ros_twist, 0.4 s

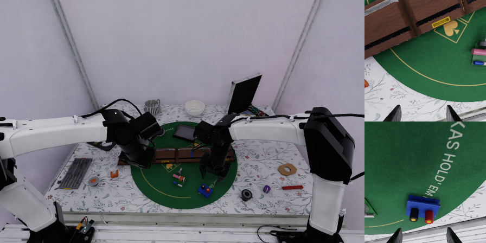R 190 -97 63, -19 15 -97, -46 -89 -4, 48. L 213 154 124, 22 -8 -97, -33 -94 0, 48. Camera -167 -1 655, 76 2 -65, 2 -100 0

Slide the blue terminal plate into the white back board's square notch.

right_twist: {linear: {x: 0.002, y: -0.001, z: 0.001}, angular: {x: -0.01, y: -0.01, z: 0.00}}
right_gripper: {position: 0.048}
left_twist: {linear: {x: 0.026, y: 0.138, z: 0.039}, angular: {x: -0.01, y: 0.00, z: 0.07}}
left_gripper: {position: 0.048}
